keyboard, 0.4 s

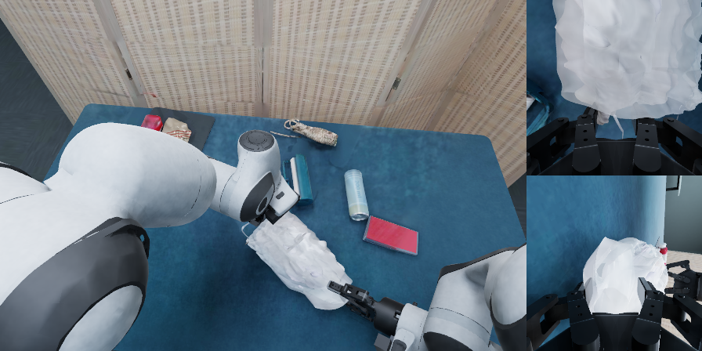R 183 798 146, -76 43 49, -37 -90 22, 51. L 12 793 345, 8 100 -6, -73 1 -68, 36. Camera 853, 0 85 52, 100 0 0

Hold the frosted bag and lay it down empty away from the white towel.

R> x40 L> x35
